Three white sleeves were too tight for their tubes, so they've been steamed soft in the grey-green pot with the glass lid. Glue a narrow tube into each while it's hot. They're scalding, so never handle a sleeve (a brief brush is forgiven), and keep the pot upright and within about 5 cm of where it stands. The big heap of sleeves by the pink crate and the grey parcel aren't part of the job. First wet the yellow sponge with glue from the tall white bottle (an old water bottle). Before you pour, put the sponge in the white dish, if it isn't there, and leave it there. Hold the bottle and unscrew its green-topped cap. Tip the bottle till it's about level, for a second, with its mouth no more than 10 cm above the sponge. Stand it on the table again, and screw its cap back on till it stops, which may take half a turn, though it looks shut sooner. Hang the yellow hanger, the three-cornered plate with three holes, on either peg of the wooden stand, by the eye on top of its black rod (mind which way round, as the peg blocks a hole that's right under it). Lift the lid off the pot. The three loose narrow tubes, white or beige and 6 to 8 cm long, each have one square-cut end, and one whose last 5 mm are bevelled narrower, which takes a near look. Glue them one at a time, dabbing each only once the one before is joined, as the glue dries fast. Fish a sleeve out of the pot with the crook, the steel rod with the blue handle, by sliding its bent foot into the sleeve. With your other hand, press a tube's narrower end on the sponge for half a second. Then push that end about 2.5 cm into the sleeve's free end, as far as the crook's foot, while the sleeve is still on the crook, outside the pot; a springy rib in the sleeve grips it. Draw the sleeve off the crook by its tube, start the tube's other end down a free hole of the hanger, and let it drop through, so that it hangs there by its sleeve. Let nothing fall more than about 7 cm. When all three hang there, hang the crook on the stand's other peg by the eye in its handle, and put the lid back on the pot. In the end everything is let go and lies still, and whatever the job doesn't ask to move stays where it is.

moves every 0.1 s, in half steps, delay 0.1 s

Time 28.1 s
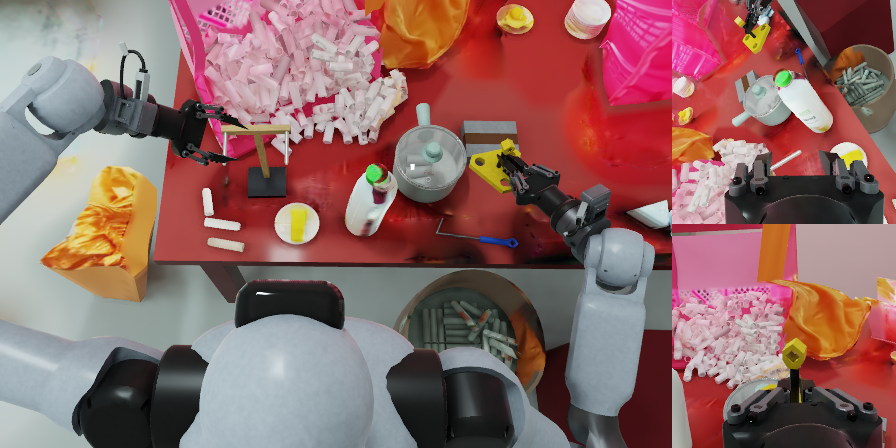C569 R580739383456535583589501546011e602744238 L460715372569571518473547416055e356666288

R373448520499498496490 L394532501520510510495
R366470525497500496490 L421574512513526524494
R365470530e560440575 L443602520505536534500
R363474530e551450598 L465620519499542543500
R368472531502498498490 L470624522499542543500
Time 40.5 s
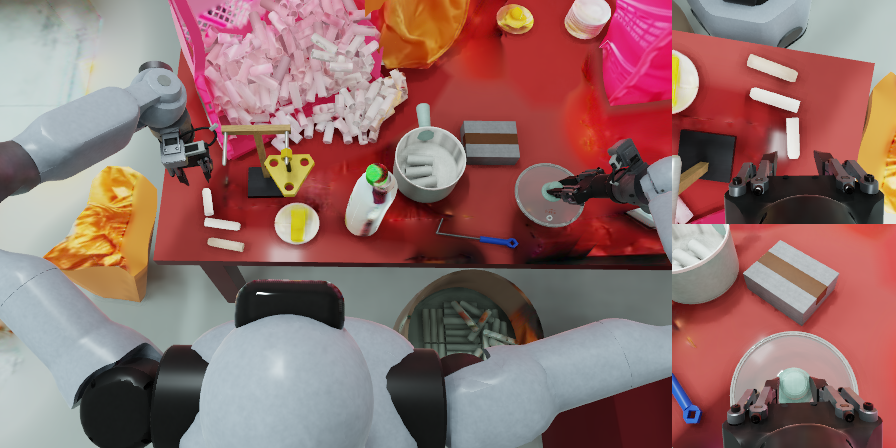C569 R628789385468587538577501564034e625671288 L429779382502600494402501482042e377665323

R502536510
R502522508
R502504510
R500496508
R501496506
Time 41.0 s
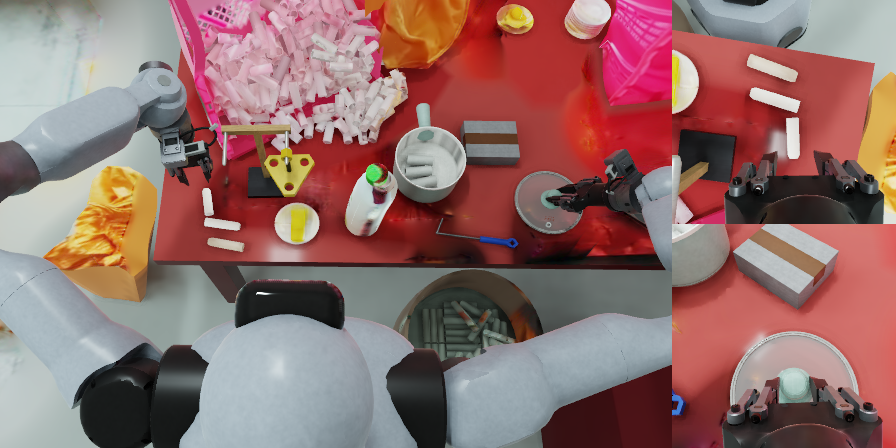C569 R629797385468587538577501563034e625675292 L429779382502600494402501482042e377665323

R501496506
R501496506
R501496506
R501496506
R501498504
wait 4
R498498500500500500523
R498498500500500500523
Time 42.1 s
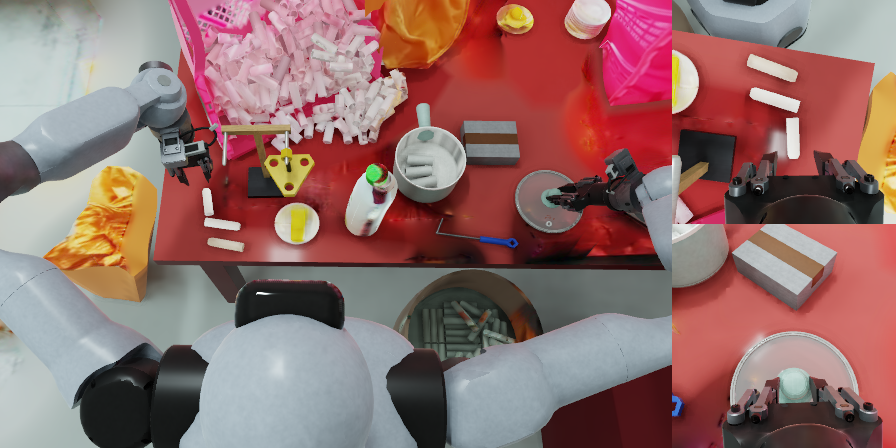C569 R629796385468587538577500563034e625675291 L429779382502600494402501482042e377665323

R500498500500500500520
R501502496500500498507
R504490491
R507476486
R489464467500486500500
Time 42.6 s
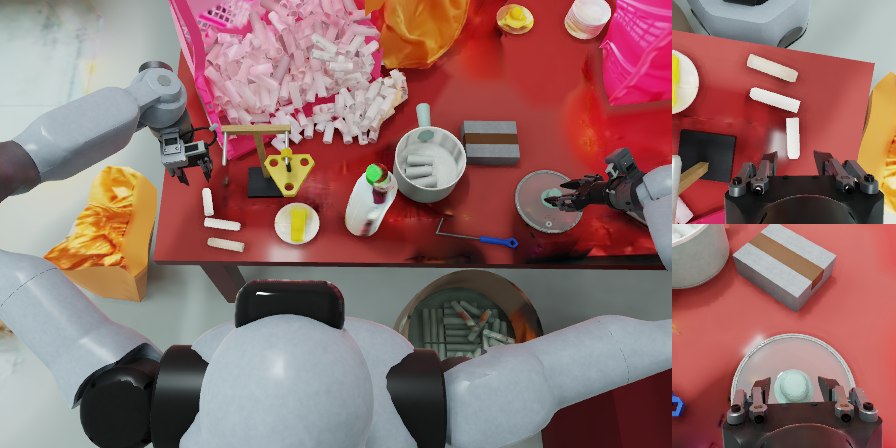C569 R630794384469587539577500563055e626675288 L429779382502600494402501482042e377665323

R465460450500470500500
R432474438502456502490
R409492435504448501490e512514451
R398506429501444504486e509518465
R393506436501444506491
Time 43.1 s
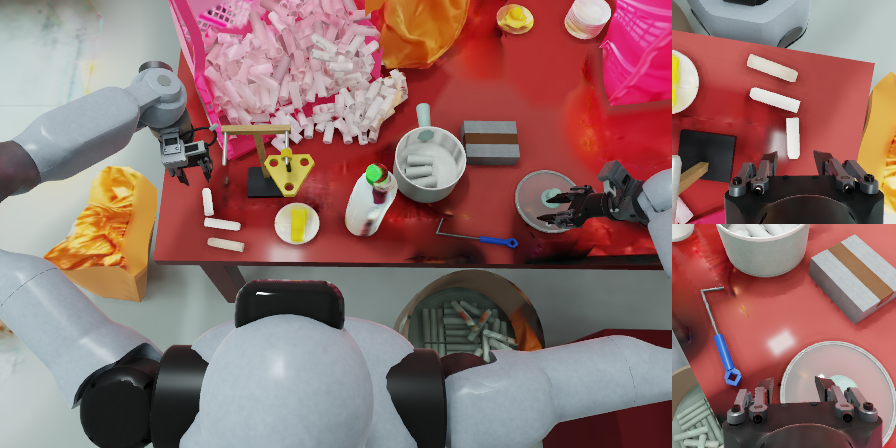C569 R616789370458587526551499586046e628674279 L429779382502600494402501482042e377665323

R408514449501454504491
R419524455499462504495
R444522466496472503495
R462518475496480503500
R483510487498490500500e501506504
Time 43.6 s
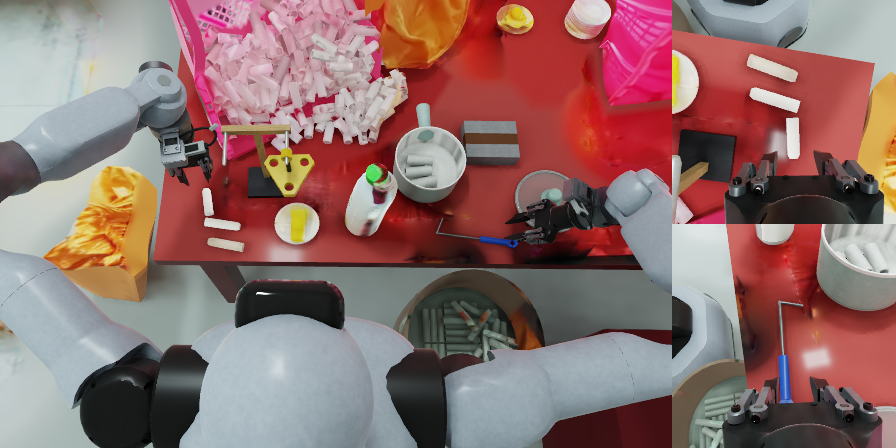C569 R597793360448585510519500598035e628674281 L429779382502600494402501482042e377665323

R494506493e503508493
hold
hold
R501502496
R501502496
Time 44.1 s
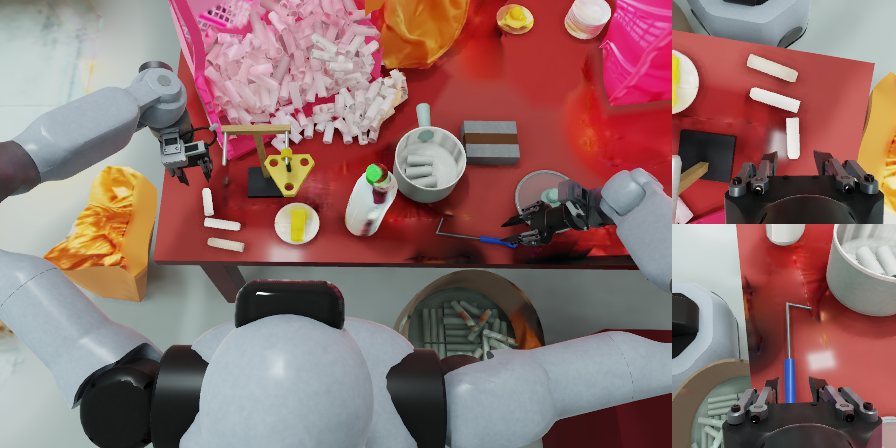C569 R596793359448585508516500599034e628675282 L429779382502600494402501482042e377665323

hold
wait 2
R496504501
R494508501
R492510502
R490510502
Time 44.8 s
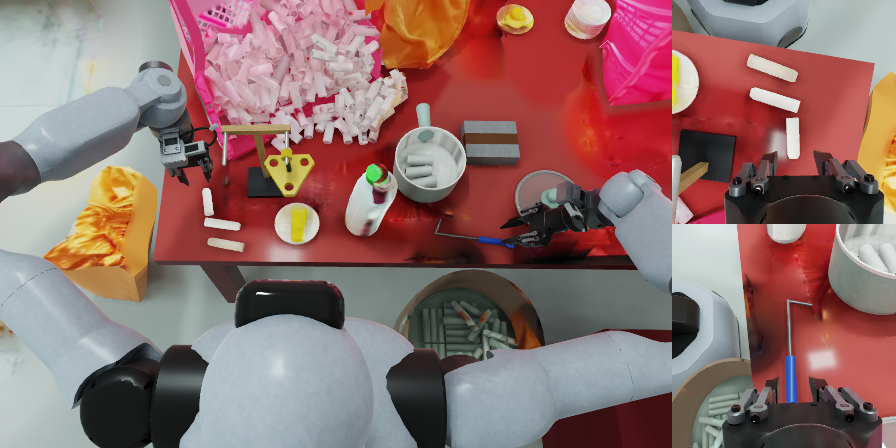C569 R595795359448585508516501599034e628675282 L429779382502600494402501482042e377665323

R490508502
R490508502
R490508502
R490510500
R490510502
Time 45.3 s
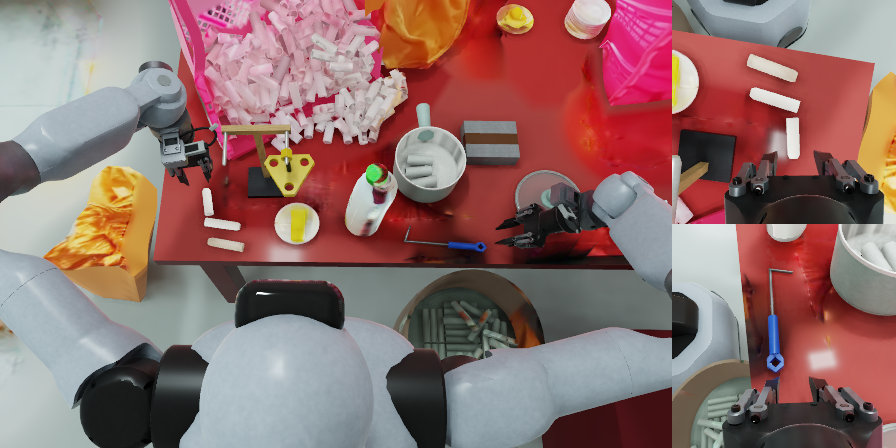C569 R593797359448585508516501599034e627676284 L429779382502600494402501482042e377665323

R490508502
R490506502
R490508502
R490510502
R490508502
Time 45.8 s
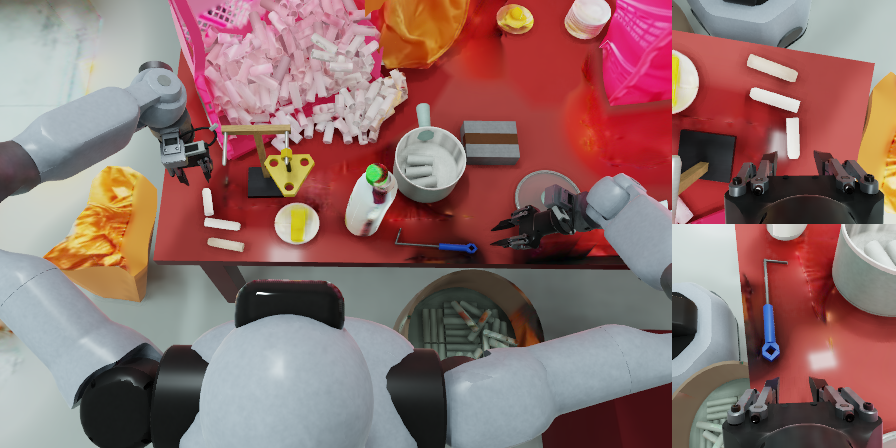C569 R591799359448585508517501599034e627676285 L429779382502600494402501482042e377665323

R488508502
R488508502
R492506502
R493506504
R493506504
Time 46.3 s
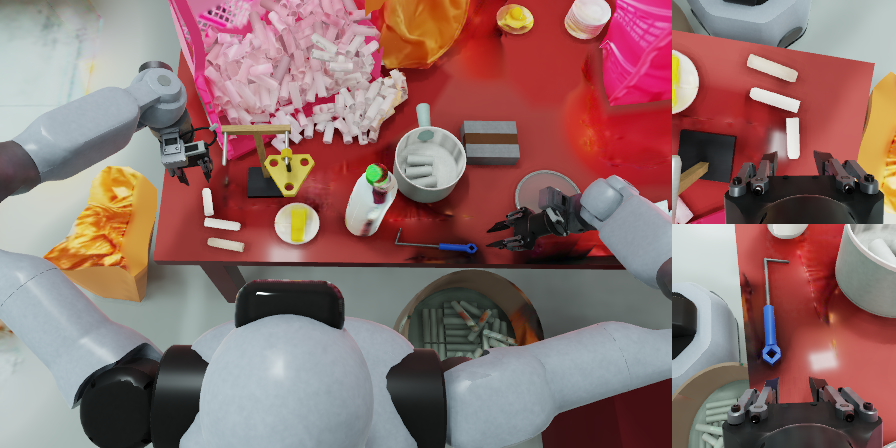C569 R589801359448585508516501599034e626676287 L429779382502600494402501482042e377665323

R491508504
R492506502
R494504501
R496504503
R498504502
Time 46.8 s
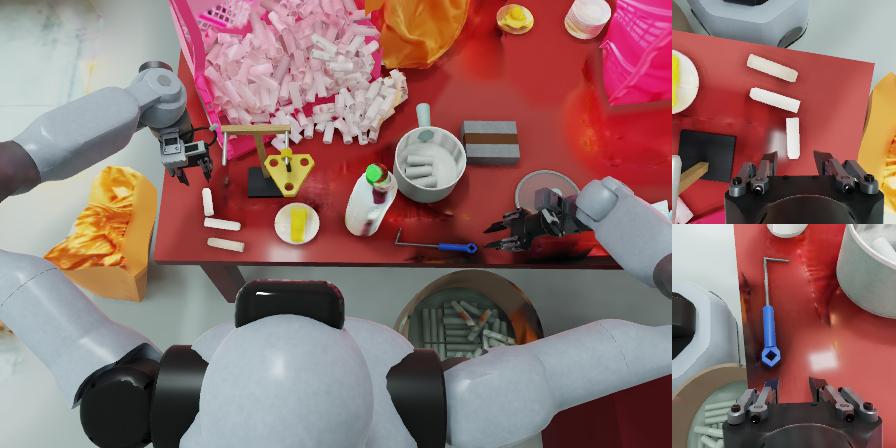C569 R588803359448585508516501599034e626676288 L429779382502600494402501482042e377665323

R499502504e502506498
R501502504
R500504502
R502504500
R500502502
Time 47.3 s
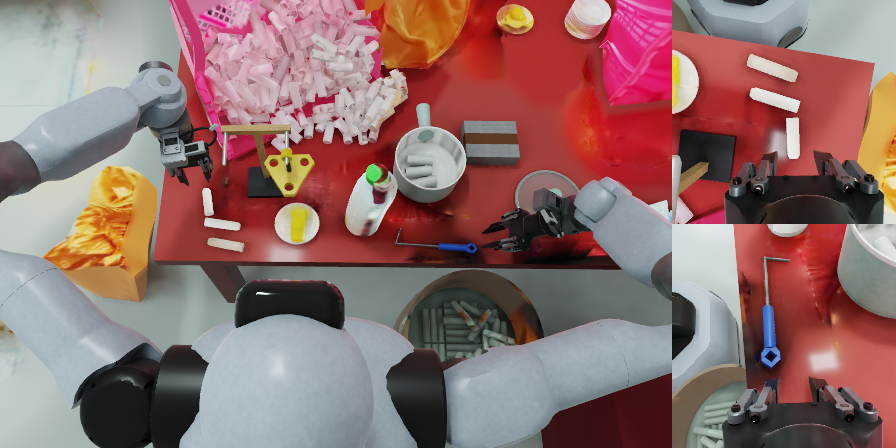C569 R588804359448585508516501599034e626677289 L429779382502600494402501482042e377665323

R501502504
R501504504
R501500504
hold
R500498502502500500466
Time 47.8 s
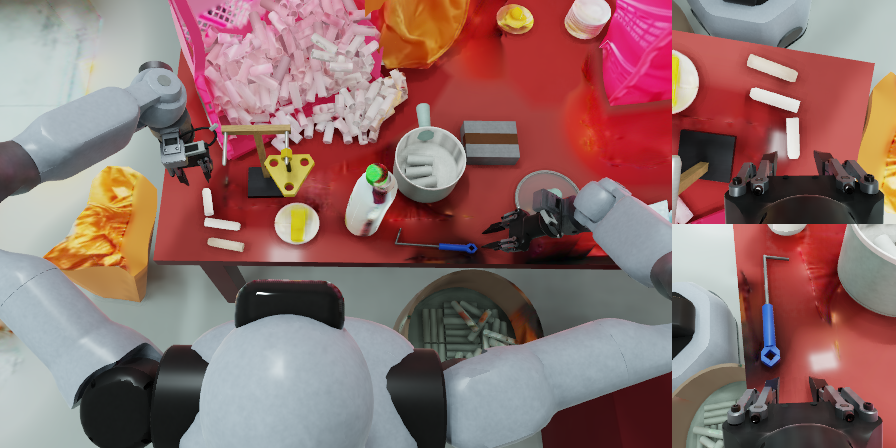C569 R588804359448585508516501599034e626677289 L429779382502600494402501482042e377665323

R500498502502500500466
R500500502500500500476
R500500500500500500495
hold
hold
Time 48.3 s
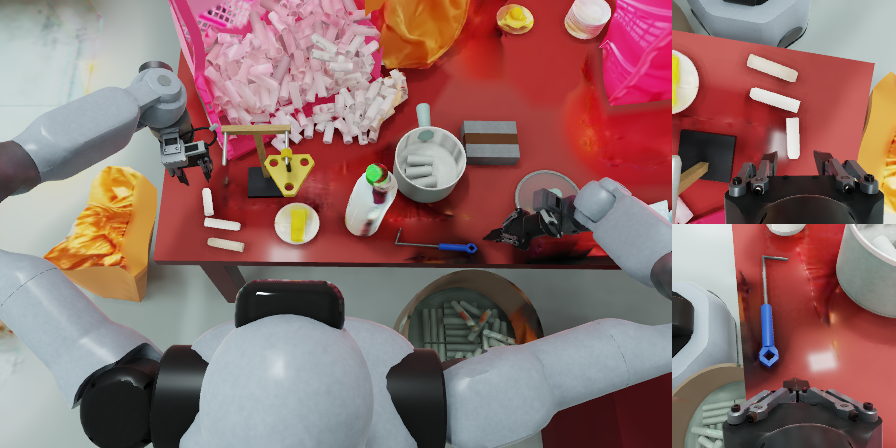C569 R588804359448585508516500599000e626677289 L429779382502600494402501482042e377665323

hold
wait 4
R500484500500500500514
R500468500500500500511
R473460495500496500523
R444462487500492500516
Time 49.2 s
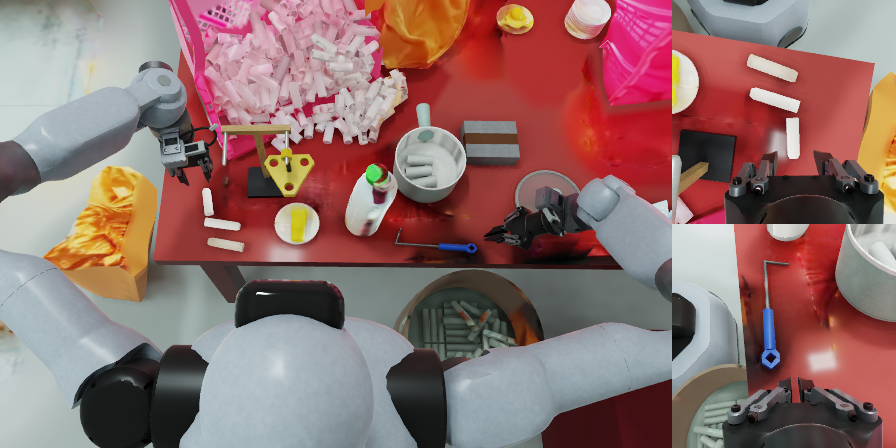C569 R587801359448585508516500599011e627677286 L429779382502600494402501482042e377665323

R418474480500490502517
R412486477500490502510e503508487
R420508480500492502508e499512504
R432520489500494502500
R456532493
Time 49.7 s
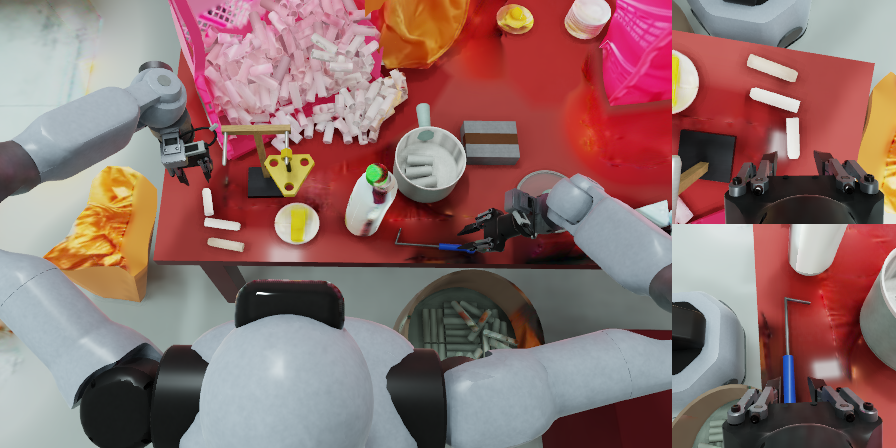C569 R570798355448585505510500600032e627677284 L429779382502600494402501482042e377665323

R469532498
R481528498
R487522498
R494510501500500502466
R498502500500500502466
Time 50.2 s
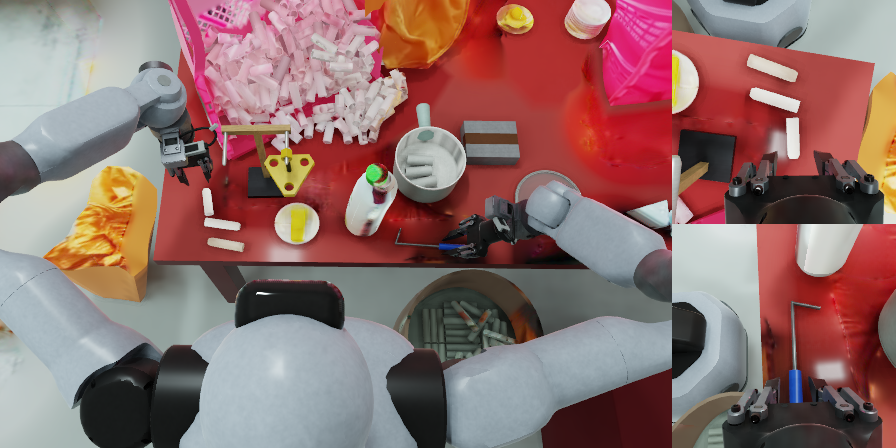C569 R564804354447585504508500600028e625677290 L429779382502600494402501482042e377665323

R500500502500500500477
R498500502500500500487
R498500502500500500487
R498500502500500500487
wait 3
R500482500
R500466500
R498436521508486490490
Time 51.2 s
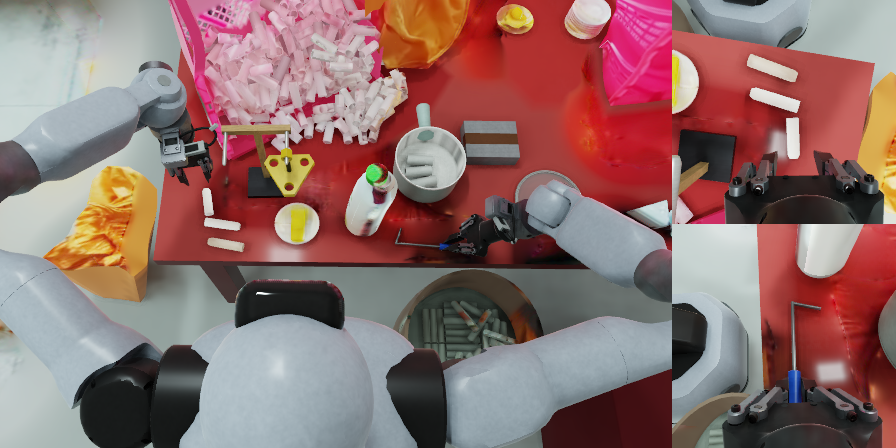C569 R564803354447585504508501600014e625677290 L429779382502600494402501482042e377665323

R497418537517474482490
R492410561525462474490e496476501
R493420565528454468490e490476520
R489424568530452467490
R491426565528452468490
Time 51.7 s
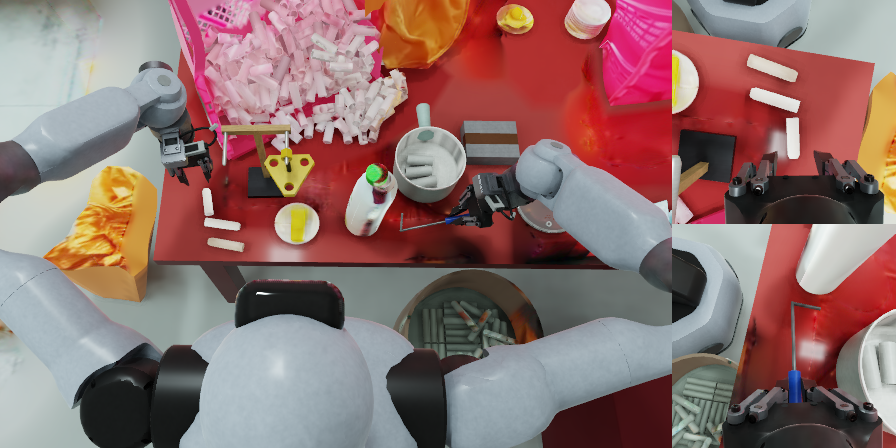C569 R565783368468595508473483595014e624670290 L429779382502600494402501482042e377665323

R494430558528452466490
R495432556527452464490
R494436548527450464490
R493438544527450464490e488480513
R493440538525452464490e493488506
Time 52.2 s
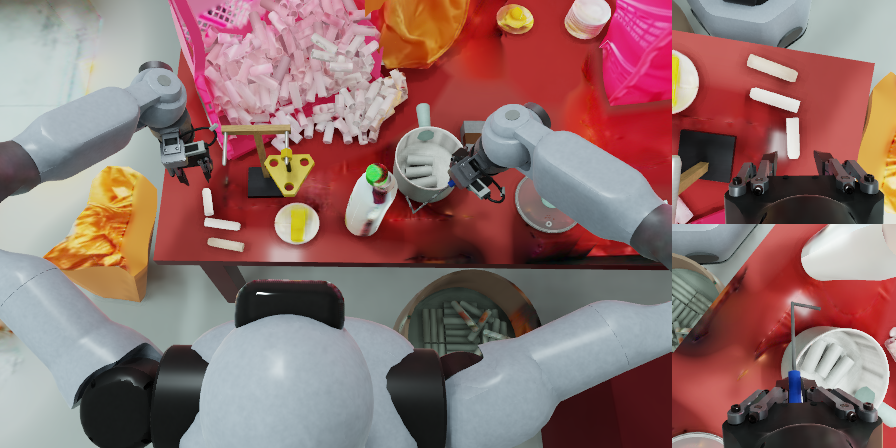C569 R565768381492597522434478572014e620661297 L429779382502600494402501482042e377665323

R491442535526452466490
R493444534525452464490
R494448532525452464490
R497460525527452464490
R496468521527454464490
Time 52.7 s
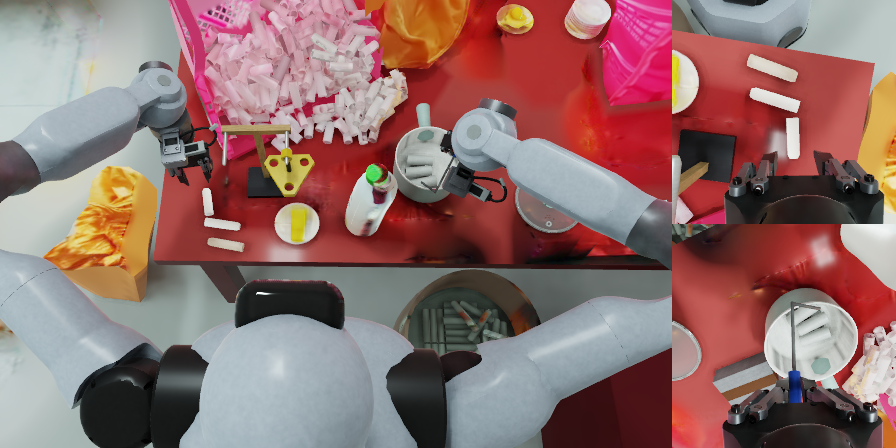C569 R565754391509589546406493532014e618657297 L429779382502600494402501482042e377665323

R495482515527456464490
R495490513529456463490e517528484
R497506505530458465490e522542479
R494518501530458467490
R495522497527464470490
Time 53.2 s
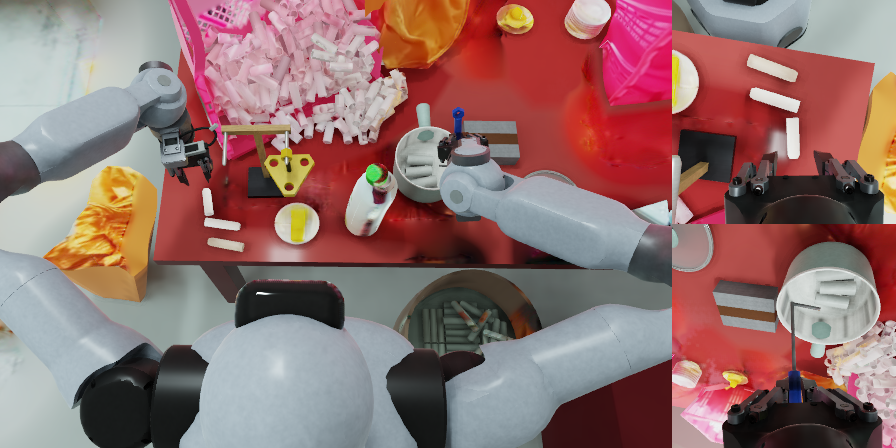C569 R564748398512567574403522495014e621661294 L429779382502600494402501482042e377665323

R499524494521470473490
R499518496515478483490
R501516496510486488490
R502508498505494493490
R501506496
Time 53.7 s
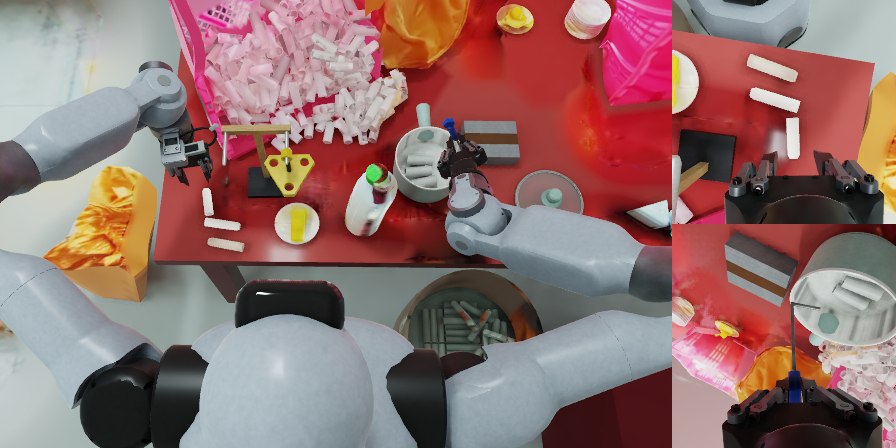C569 R564751399505552585411541481014e623665291 L429779382502600494402501482042e377665323

Re503508495
Re505508495
hold
hold
hold
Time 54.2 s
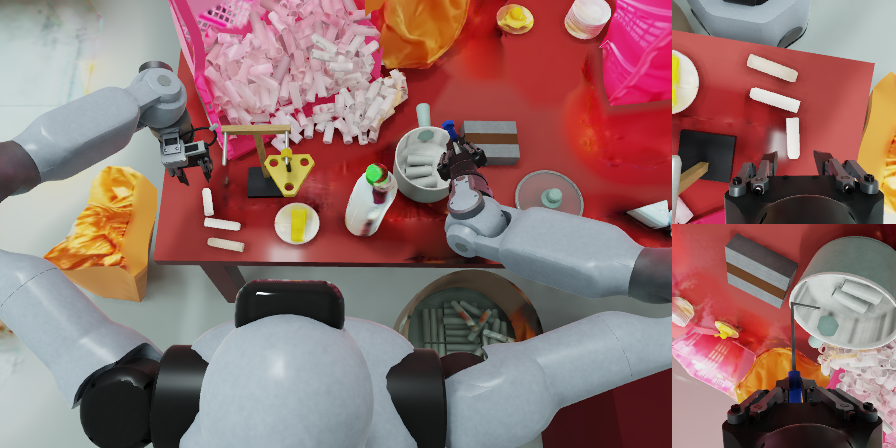C569 R564752398506552585411542480014e623666292 L429779382502600494402501482042e377665323

R500516498 L500512498
R500534498 L501526496
R499562494 L502548489
R499580494 L502562487
R500580492 L501568484
R503566495e493534528 L501568485
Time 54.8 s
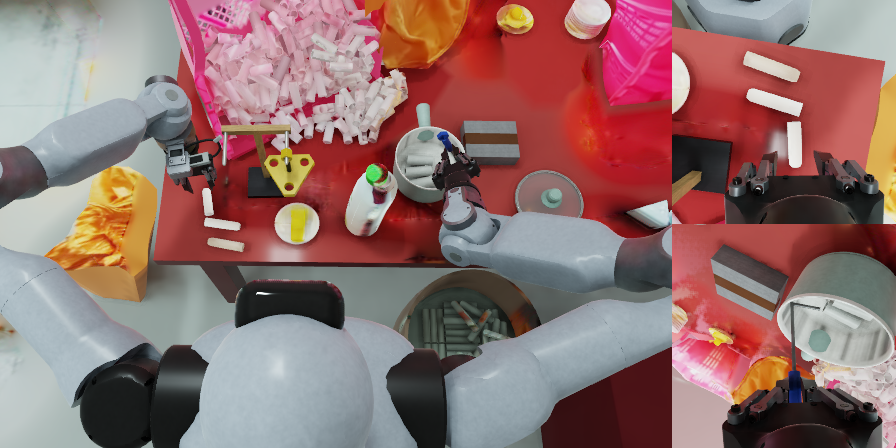C569 R563763398505551586411542480014e621669299 L429789381502600494402501482042e377669325

R504548499e497530517 L500562490
R502536500 L500558492
R490516500500500508490 L499544494
R481506496497500515490 L497534496e513506512
R479500496496500519490 L496518501500500500460e510496510
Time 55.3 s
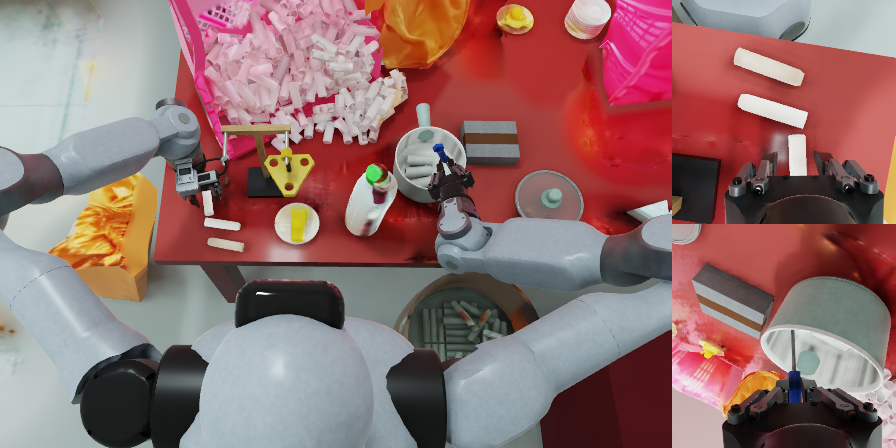C569 R562772397504553585410539480014e620674303 L430802379502600494402501482042e379675328

R477500497496500519490 L494506501500500500460
R481498498497500515490 L495498505500500500469
R483498497498500513490 L496498503500500500485
R492498500500500508490 L498500502500500500485
L498500500500500500485
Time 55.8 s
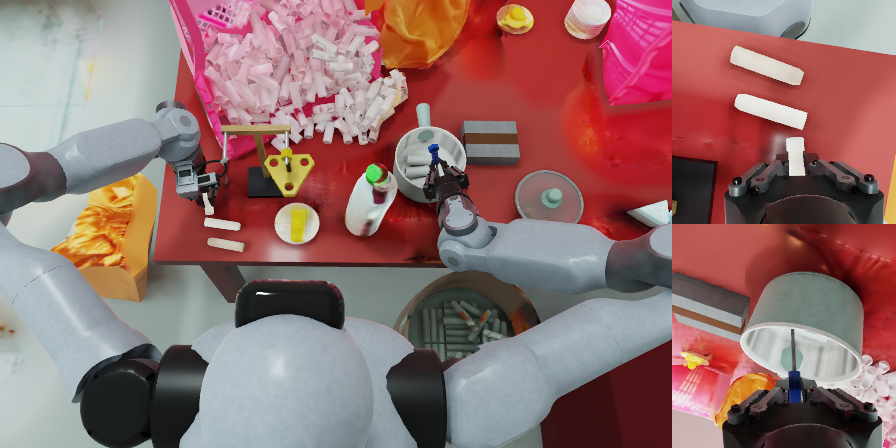C569 R557773396496555583406526479014e621674300 L430804379502600493402501482016e380674329

hold
hold
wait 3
R509488502498500509490 L500480500
R517474505496500519490 L500462500
R529458510497502523490 L483434495502490498490
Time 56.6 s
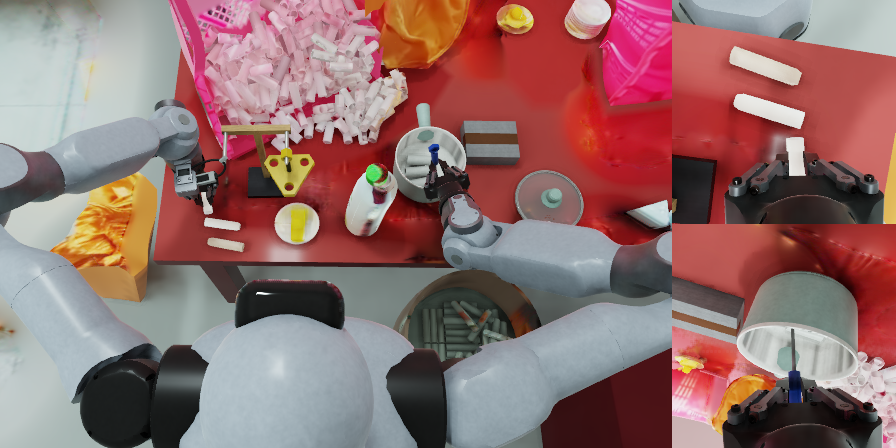C569 R557772396493556582405520478014e623675295 L429802379502600493402501482016e379673327

R531454510497502523490 L465414489501482494490
R526434515498502519490 L435412483502470491490
R520416520498502513490 L419418474502462487490
R513402524500500510490 L408424470502458487490
R510404520500498510490e509524443 L410422471503458487490
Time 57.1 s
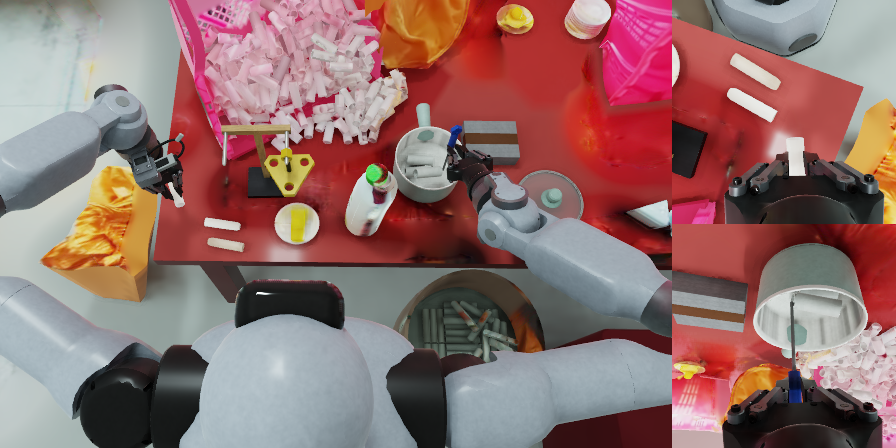C569 R563758398484558580402503478014e629676277 L415782375510599495409508459016e366668308

R480414524505482505490e506518468 L428430468504450479490
R453428528510468500490 L443438463503444473490
R434450526511460496490 L465456460504444469490
R426460525513456493490 L487464464505446466490
R422464518513454493490 L509476465503448463490
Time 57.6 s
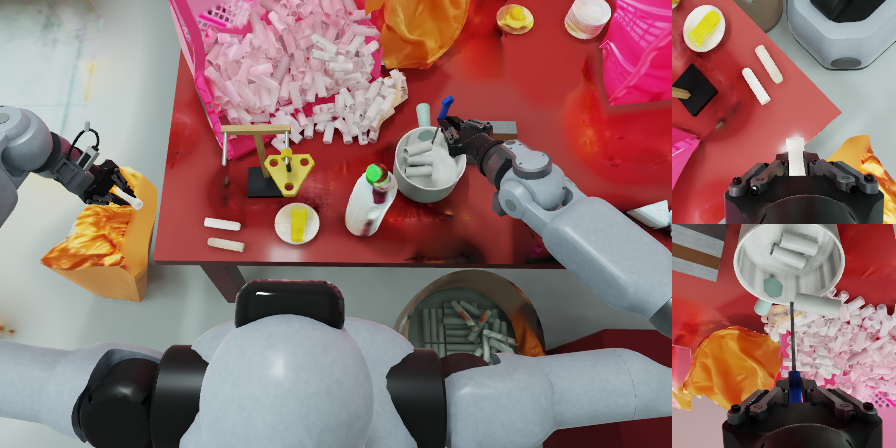C569 R552740403463553576411503455014e629677274 L399767366531595507441525424016e353678275

R423462514511454494490 L523482471504450460490
R424458505507454496490 L540494474504452458490
R426454499506452499490 L553498479505454456490
R429452490504452499490e486490544 L570504482505456454490
R432452485502454502490e485492548 L578510484503458453490
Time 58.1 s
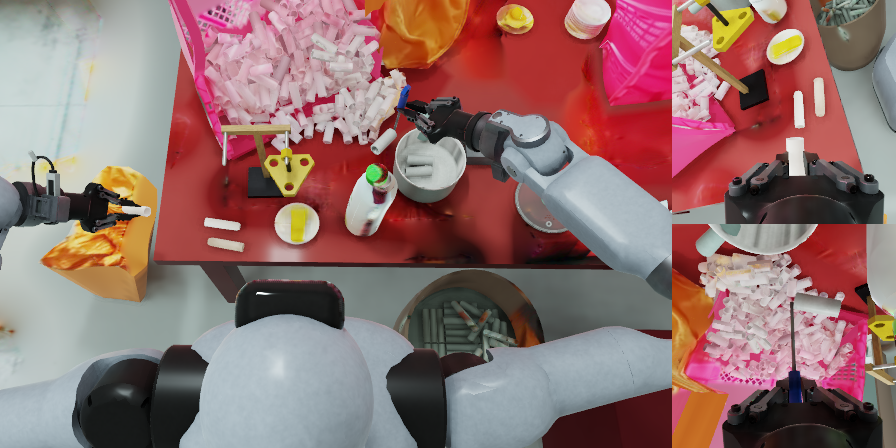C569 R531730403434550557439509421014e626671285 L407764361555577531492542409016e354698249

R432456475500454502490 L598516488502462449490
R433462471500452498490 L611518496501466447490e534558444
R433470463499452496490 L622524496499470447490e531560463
R434474456499454496490 L629522504501472447490
R436484446498454492490 L630526506500478451490
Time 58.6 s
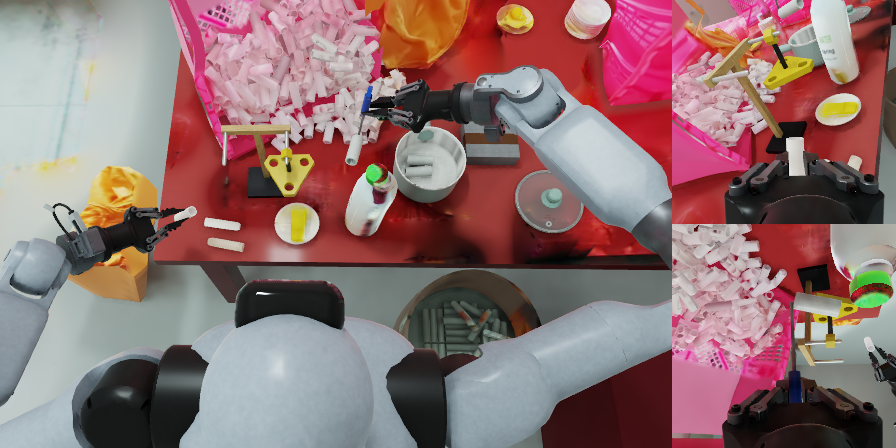C569 R512721393416550522479508403014e620666299 L431768362570547555541536416016e362713234

R437490439500452490490 L630530506501484453490
R444492446500458492490e466492554 L629530512501488457490
R452494455499464494490e467498548 L626536515500490459490
R465498466497476496490 L624534518500490461490
R473498479499484496490 L622536518500490461490
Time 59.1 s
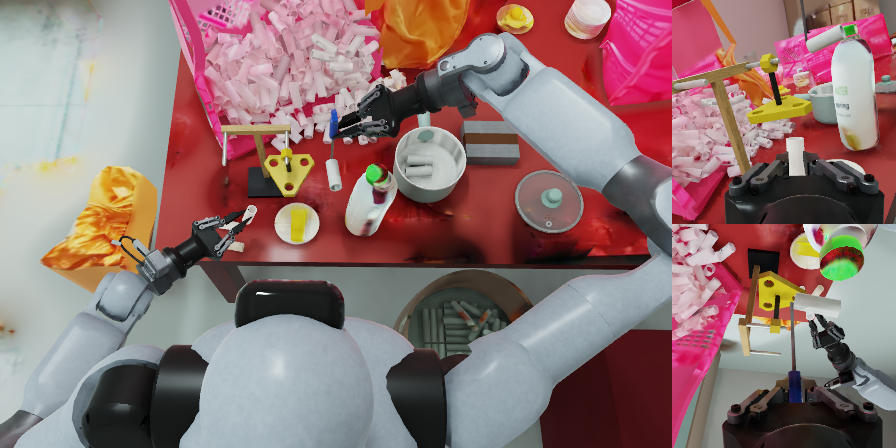C569 R498719378417555490516507402014e612662311 L462775365573518566563517424016e375735235

R488498490502492498490 L614538518499490464490
R495498497 L601544516499492467490
L557540509500496482490
L517540505e535522503
L496522503e514508499
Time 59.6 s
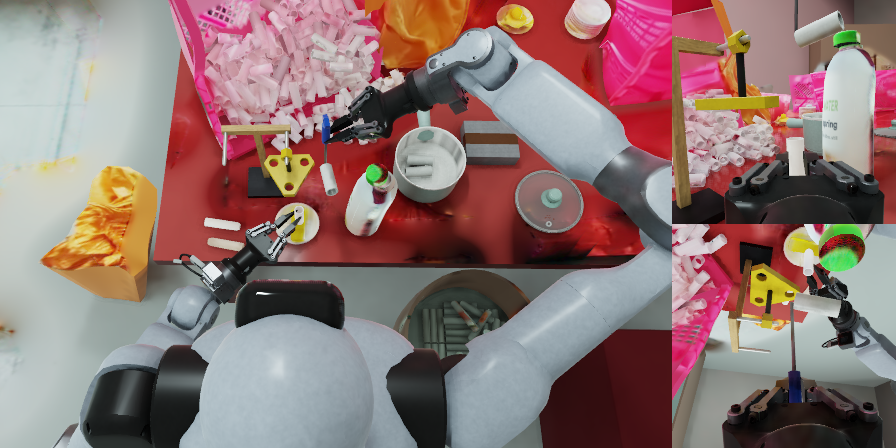C569 R496719377419556486521507402014e610661314 L484784369571499570570501429016e395755237

L498506500
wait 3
L500504500
L500508500
L500510500
L500508500
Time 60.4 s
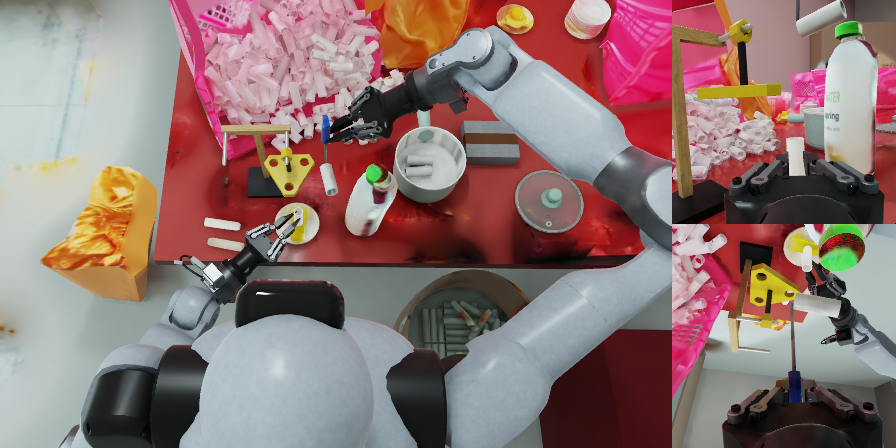C569 R496718376419557486521507403014e610661314 L483787369571499570570501429016e397756237

L502508500
L502510500
L502510500
L502510500
L502510500
